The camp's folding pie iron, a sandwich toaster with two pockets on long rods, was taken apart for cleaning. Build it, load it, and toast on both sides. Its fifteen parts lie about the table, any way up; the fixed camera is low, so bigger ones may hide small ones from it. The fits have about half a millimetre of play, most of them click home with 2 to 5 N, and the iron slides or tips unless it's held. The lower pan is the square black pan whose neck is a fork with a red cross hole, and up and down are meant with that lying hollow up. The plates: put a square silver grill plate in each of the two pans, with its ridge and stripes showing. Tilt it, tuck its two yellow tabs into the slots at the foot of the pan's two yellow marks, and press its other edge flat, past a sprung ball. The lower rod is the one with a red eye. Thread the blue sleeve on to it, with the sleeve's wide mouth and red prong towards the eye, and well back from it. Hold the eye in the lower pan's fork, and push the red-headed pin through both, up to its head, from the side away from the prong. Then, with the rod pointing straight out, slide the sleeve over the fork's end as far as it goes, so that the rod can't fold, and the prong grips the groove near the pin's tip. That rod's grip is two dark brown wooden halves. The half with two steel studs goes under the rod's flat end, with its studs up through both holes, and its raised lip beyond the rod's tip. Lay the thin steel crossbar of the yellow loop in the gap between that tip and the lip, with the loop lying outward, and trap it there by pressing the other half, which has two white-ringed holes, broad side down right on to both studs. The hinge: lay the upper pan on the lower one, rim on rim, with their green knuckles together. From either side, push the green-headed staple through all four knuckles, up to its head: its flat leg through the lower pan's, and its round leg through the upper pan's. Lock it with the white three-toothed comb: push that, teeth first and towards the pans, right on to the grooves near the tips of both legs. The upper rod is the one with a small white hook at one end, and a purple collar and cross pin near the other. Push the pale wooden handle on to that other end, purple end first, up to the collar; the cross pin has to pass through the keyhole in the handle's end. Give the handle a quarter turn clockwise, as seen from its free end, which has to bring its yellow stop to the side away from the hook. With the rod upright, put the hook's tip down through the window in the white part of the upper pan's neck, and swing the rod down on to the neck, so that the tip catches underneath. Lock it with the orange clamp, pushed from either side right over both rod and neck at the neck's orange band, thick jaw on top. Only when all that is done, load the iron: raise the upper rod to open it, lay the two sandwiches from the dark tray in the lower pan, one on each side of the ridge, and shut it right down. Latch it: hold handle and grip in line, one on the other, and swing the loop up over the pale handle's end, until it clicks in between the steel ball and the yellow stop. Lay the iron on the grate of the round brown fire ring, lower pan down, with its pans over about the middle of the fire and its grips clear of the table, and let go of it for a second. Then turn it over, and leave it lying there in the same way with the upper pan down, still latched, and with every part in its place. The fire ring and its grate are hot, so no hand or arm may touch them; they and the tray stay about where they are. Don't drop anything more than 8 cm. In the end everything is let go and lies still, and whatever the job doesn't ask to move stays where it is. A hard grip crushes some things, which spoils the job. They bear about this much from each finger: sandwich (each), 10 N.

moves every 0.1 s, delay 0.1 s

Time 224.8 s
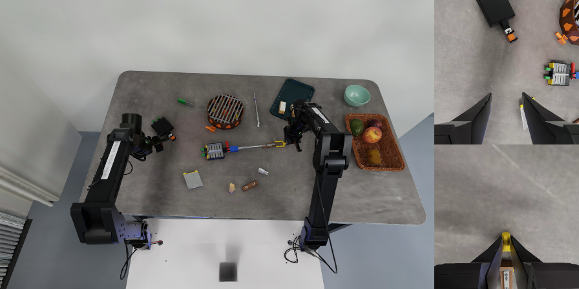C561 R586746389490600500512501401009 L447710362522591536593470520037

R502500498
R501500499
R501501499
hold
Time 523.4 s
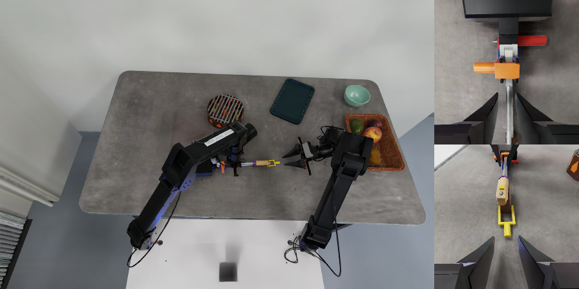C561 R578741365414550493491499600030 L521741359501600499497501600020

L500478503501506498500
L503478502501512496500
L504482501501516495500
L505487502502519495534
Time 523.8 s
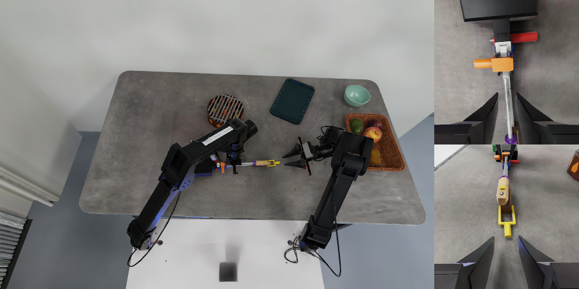C561 R578741365414550492490499600030 L522736360503600498506501600020

L506490502503521494534
L507491503504522493521
L507492504504523493500
L507492505505523494500
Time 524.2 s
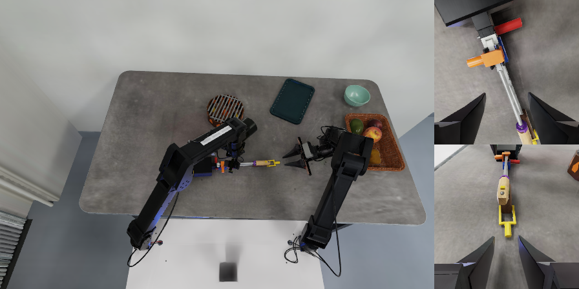C561 R578741365414550492490499600030 L524734360510600498530499595052

L507492504505523494500
L508491503505522493500
L508491504506522493500
L507491504507522493500
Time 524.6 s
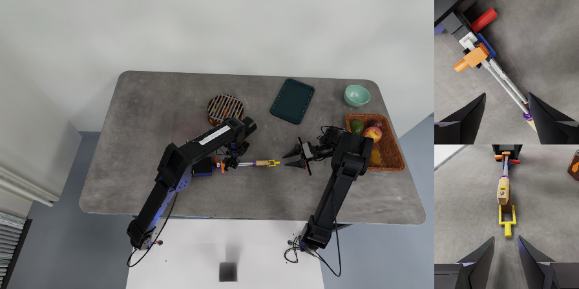C561 R578741365414550492490499600030 L527733360516599498554493584052

L507490505507522493500
L508490505508522493500
L507490505508522494500
L508490504509522494500
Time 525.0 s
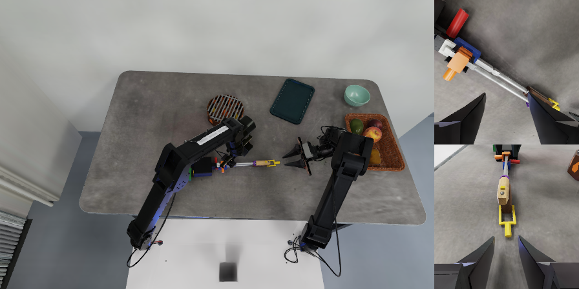C561 R578741365414550492490499600030 L529731361522597499573484566052

L508489504509522494500
L508489505509522493500
L508489505509522493500
L507489505510522493500
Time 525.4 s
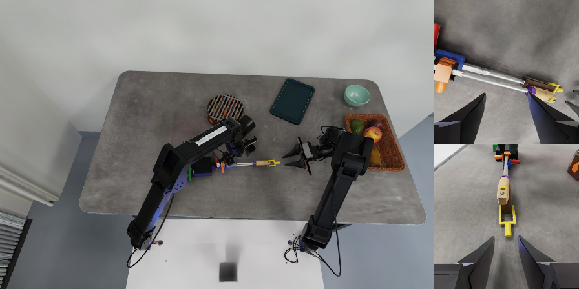C561 R578741365414550492490499600030 L531730361529596500586474543052

L507488505511522493500
L508489505511521493500
L508490506512521493500
L508493505512521494500
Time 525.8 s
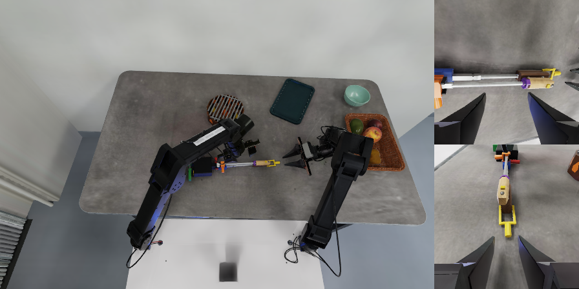C561 R578741365414550492490499600030 L533728361535594500592466517052

L508494506512521494500
L509495506513521493500
L508497506513521493500
L509496506514521493500
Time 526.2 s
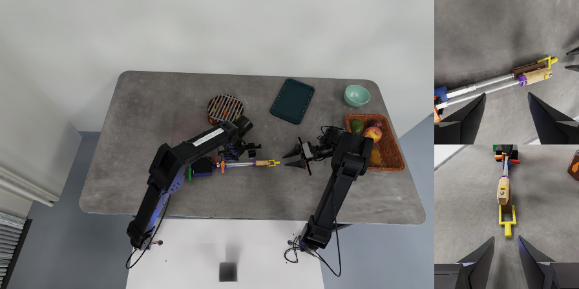C561 R578741365414550492490499600030 L535730361540592501591460490052

L509496506514520493500
L509496505514520493500
L508496505514520493500
L508496505515520493500
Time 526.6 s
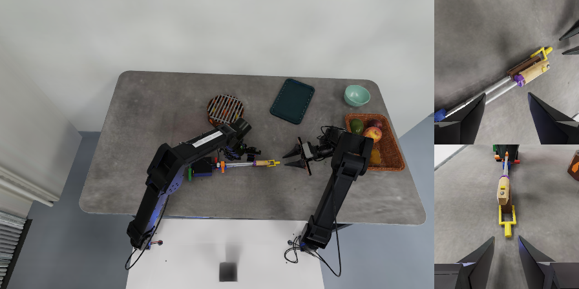C561 R578741365414550492490499600030 L537732362546589502583458463052

L508495505515520492500
L509494505515520492500
L508494505516520492500
L508494504516519493500
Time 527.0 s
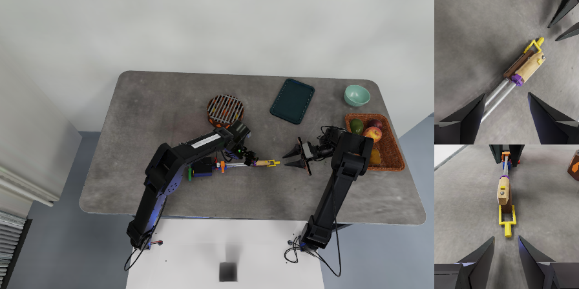C561 R578741365414550492490499600030 L538734362551586503569461440052

L508493504517519493500
L507493504517519493500
L507493504517519493500
L507492504517519493500
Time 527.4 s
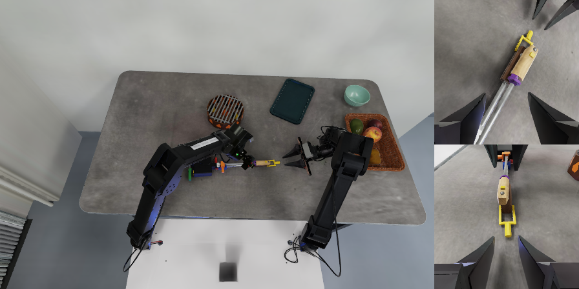C561 R578741365414550492490499600030 L539735361556583504552469420052

L507492503517519492500
L507492502517519492500
L507492502518518493500
L507492502518518493500
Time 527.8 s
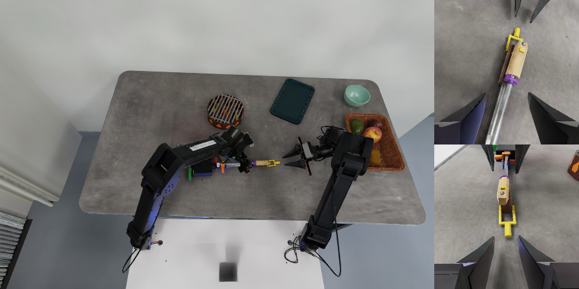C561 R578741365414550492490499600030 L540737361562579505531482407052

L507492501518518493500
L509494501515514493500
L509494503511510494500
L510494503509508495500
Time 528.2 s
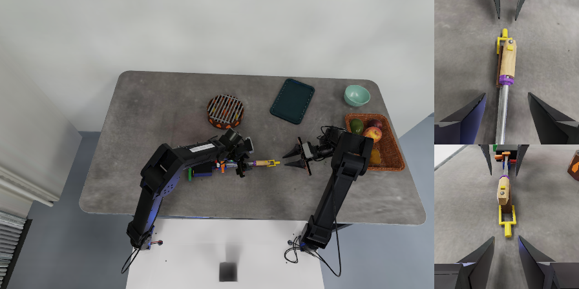C561 R578741365414550492490499600030 L541738360566575506513497401052

L510497501508507496500
L510499501507506496500
L507498501505504496500
L505495501503503497500
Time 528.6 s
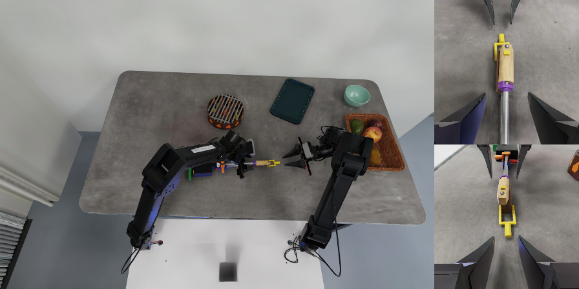C561 R578741365414550492490499600030 L543739360568573507506504400052

L504494501502502497500
L504494501501501497500
L504494501501501497500
L504494501501501498500
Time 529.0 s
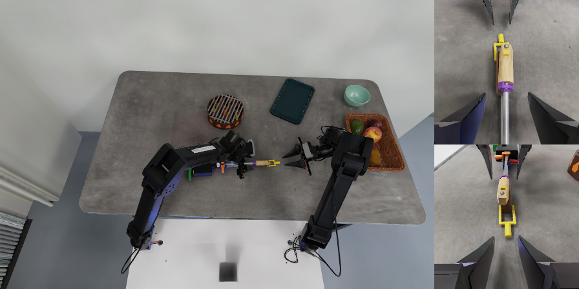C561 R578741365414550492490499600030 L543738360569572507505505400052

L503495501
L502496501
L501498500
hold
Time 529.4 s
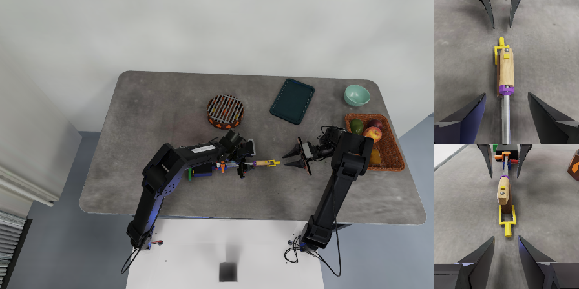C561 R578741365414550492490499600030 L544738361569572507505505400052

hold
L505503501
L509507501500500499500
L510510501
L508509501
L507506502
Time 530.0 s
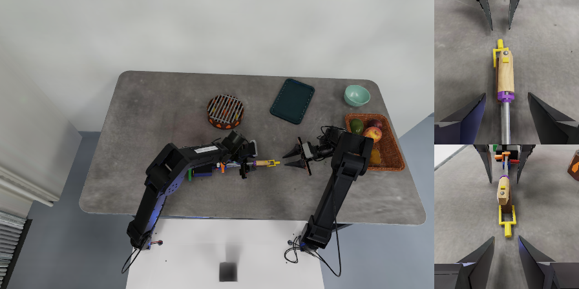C561 R578741365414550492490499600030 L547740361570571506504505400052

L506506502
L505508502
L505508502
L504506502
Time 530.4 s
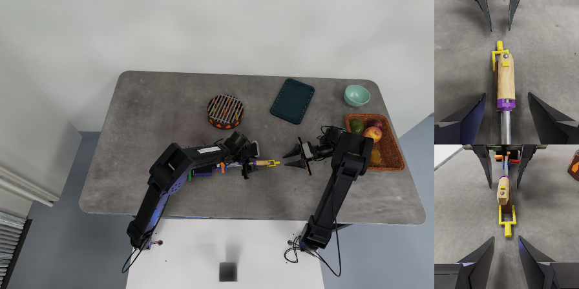C561 R578741365414550492490499600030 L549741361571571506503505400052

L502504502500499500460
L500503502500499500460
L500502502500499500460
L499503501500499500479
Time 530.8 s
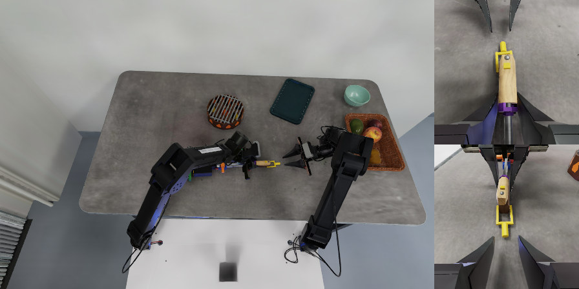C561 R578741365414550492490499600030 L550742361571570506503506400021

L499503501500499501480
L499503501500499501480
L499503500500499501481
L499502500
L499502501
L499502500
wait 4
R496504498500501500500
R492507497499502500500
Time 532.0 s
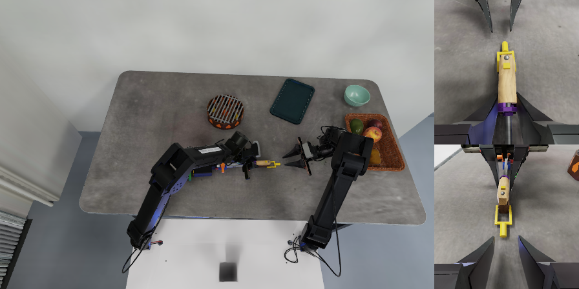C561 R578741364414550492490499600030 L550742361571570507504506400020

R491507499
R491505501
R492504501500502501500
R493504501
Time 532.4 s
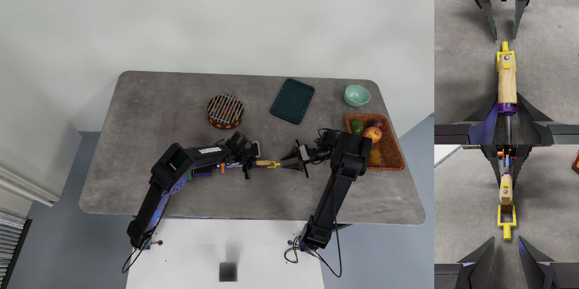C561 R575744363414551493492500600030 L550742361571570507504506400020

R493503501
R492503502
R494502503
R496501503501502501478
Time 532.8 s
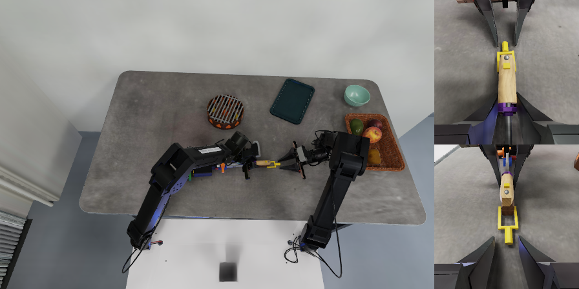C561 R573745362414550493492500600030 L550742361571570507504506400020

R498500502501502500478
R499500502500501500487
hold
hold
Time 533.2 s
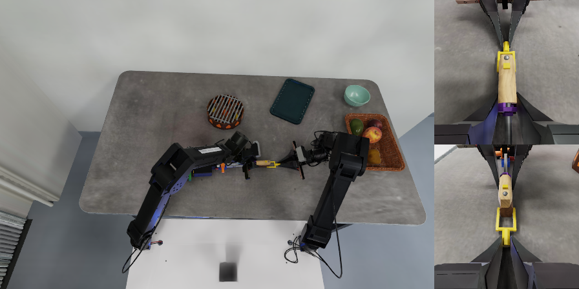C561 R573745363414550495494499600010 L550742361571570507504506400020

hold
hold
hold
hold
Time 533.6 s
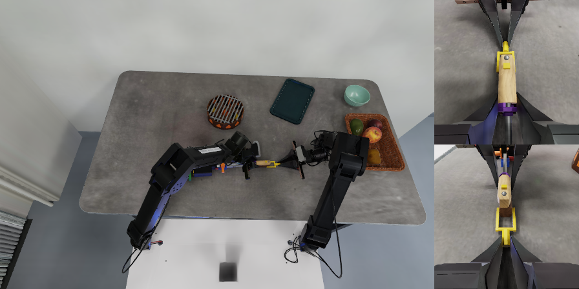C561 R573745363414550495494500600010 L550742361571570507504506400020

hold
R500495500501500497500
R500490499501500494500
R498487499501500492500
R497485499500501493500
R495484499500501494500
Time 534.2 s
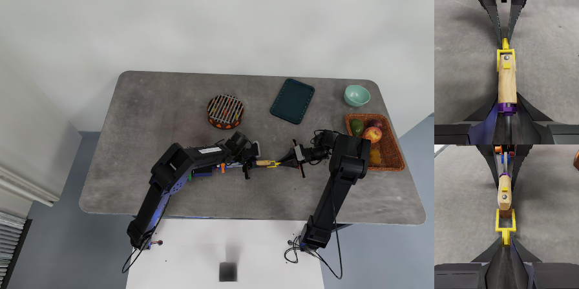C561 R573743363418558495493499600010 L550742361571570507504506400020

R493484499500501494500
R492485499500501493500
R490485499500501494500
R488485499500501495500
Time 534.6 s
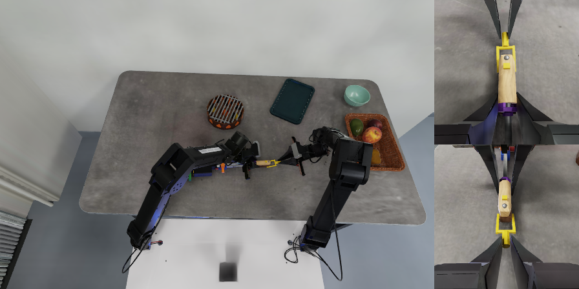C561 R571738363426567496494499600010 L550742361571570507504506400020

R487487499500501495500
R484487499500501495500
R483488499501500496500
R483490499501500496500
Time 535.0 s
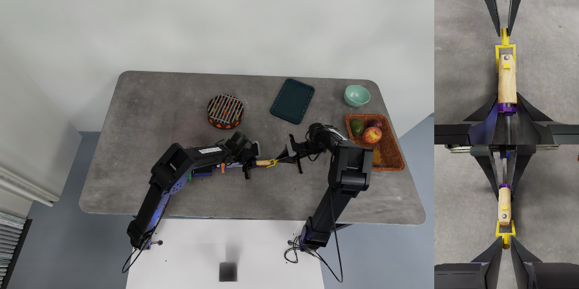C561 R569735363433574497495500600010 L550742361571570507504506400020

R482491499501500496500
R483494499501500496500
R485496500501500497500
R488498500500500496500
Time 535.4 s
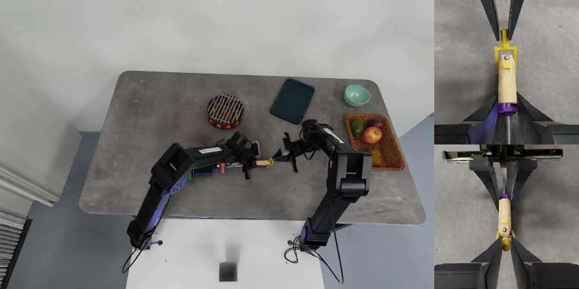C561 R564732362439579497495499600010 L550742361571570507504506400020

R488499500501500496500
R489500500501500496500
R490501500501500495500
R493502500501500497500
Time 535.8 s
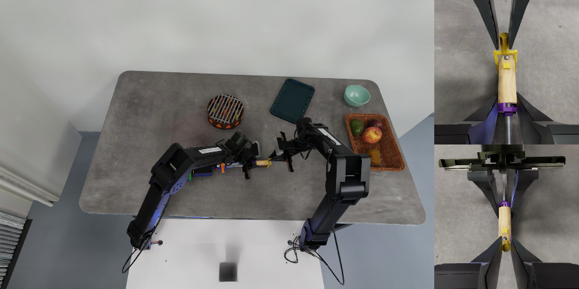C561 R560731362444583498495499600010 L550742361571570507504506400020

R493502500501500497500
R492502500500500497500
R493503500
R493503500500499497500
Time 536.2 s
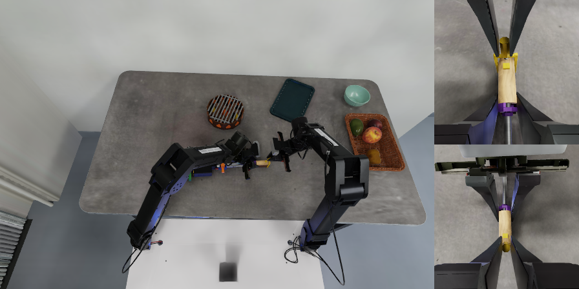C561 R558731362447585498495499600010 L550742361571570507504506400020

R493503500
R494503500501500498500
R497502501
hold
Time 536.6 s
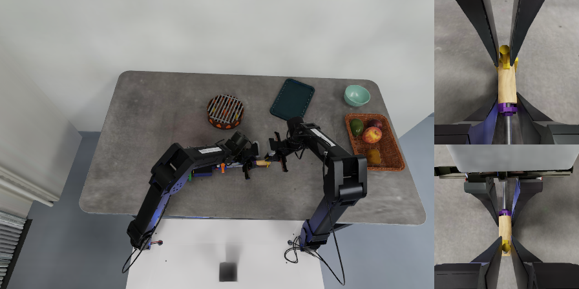C561 R556731362449586498495499600010 L550742361571570507504506400020

hold
hold
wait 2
R501501500500500499515 L500500500500500500514
R501501500500500499515 L501499500
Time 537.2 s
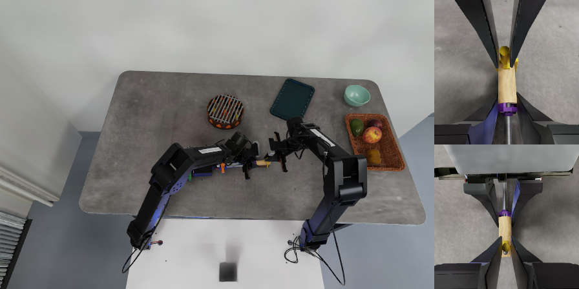C561 R556732362449586498495500600012 L550742361571570507504506400020

R500500501501500500510 L501499500500500500512
R500498502 L506491498500502496500
R500498501 L507488498500503494500
R499498501 L508488498500503494500
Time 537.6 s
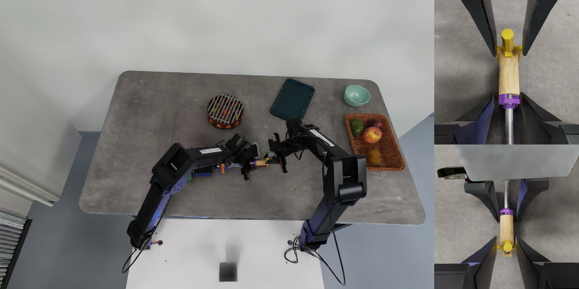C561 R556733361450586497495500600023 L548745362567574509507506400032

R499498501 L507488498500503495500
L506489499500502496500
L505490500500502497500
L496485500
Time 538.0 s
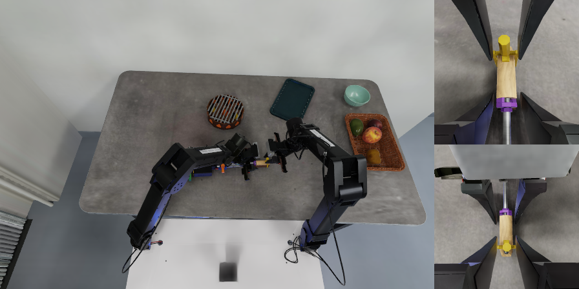C561 R556732361450586498495499600023 L549744361569572507505505400032

L486481499
L479481500500499500500
L478484501
L474486503499497502500
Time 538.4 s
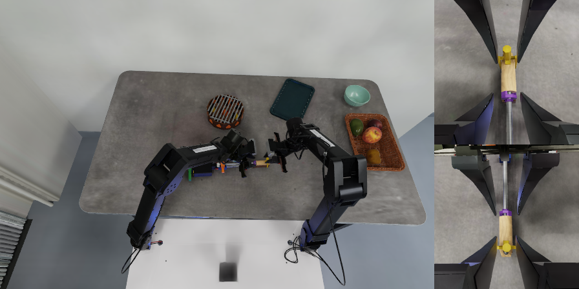C561 R556732362449586498495499600023 L544736362571570508505506400032

L471485506498495502500
R502492501 L467486510498493503500
R504485502 L465488513498491503500
R504482502 L467491512498491503500
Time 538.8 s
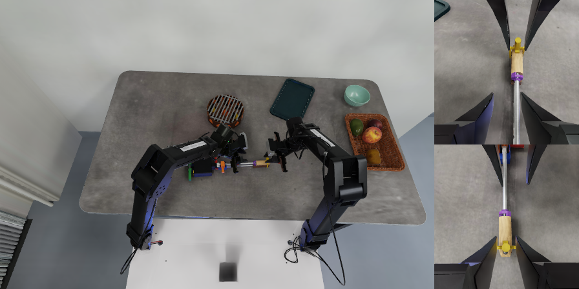C561 R556731362449586498495499600023 L534730365569571512512505401032

R494483502 L466492512498490504500
R484484503500499501500 L465492512497489504500
R478483505 L462492513497489504500
R486489503 L474496508497492503500
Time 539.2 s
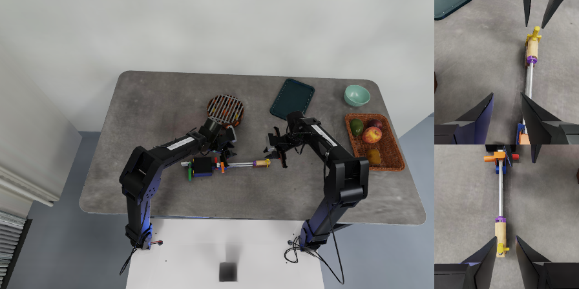C561 R552723364448586500494497600023 L520725371565574520525504403032

R480493502499500502540 L474496505497492503500
R471494501498500503540 L469495504497490503500
R461491503499500504540 L461492508497488503500
R474494504500500502533 L473495506498491503500
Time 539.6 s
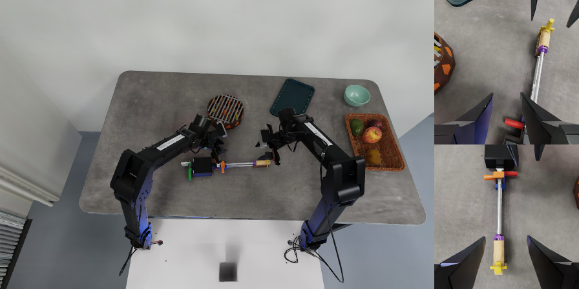C561 R542720364446584498494498600067 L510722373560576525535503407032

R474499503500501502521 L473497503497492503500
R468503501499500502509 L467496501497490503500
R460504501500500503500 L459493503497488503500
R473502501 L473496502498491503500
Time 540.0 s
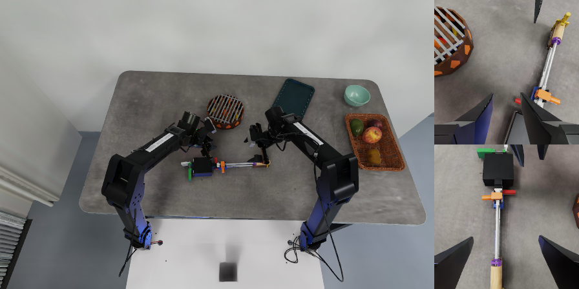C561 R532720365444583497493499600087 L500720375556578529544502410032

R475506501500501503500 L473497499497491503500
R471511498499500503500 L467496497496490503500
R464516496499500504500 L459494498496487503500
R474510497499500503500 L472497498498491502500
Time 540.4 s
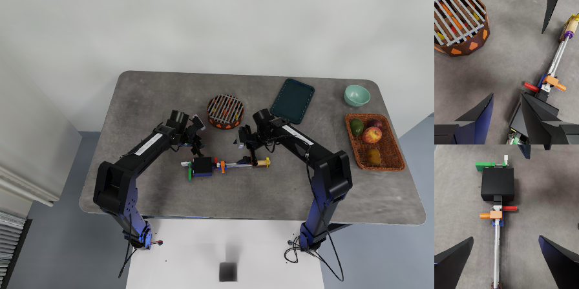C561 R522723364441581497493499600087 L489718375550580533554501416032

R476511498500500503500 L473498495497491502500
R472514495500500503500 L467496493497489503500
R466518492499499503500 L460494492496487503500
R477512496 L473497494497491502500
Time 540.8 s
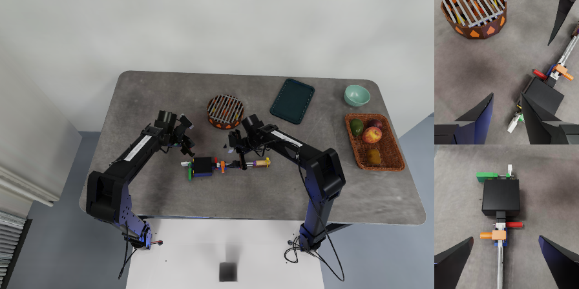C561 R512728361438578495492500600087 L477716374544582537564500423032

R481511498500500502500 L474499491497491502500
R479513495500500502500 L469498488496489503500
R476516493500500502500 L463496488496487503500
R482512495 L474498491497490502500
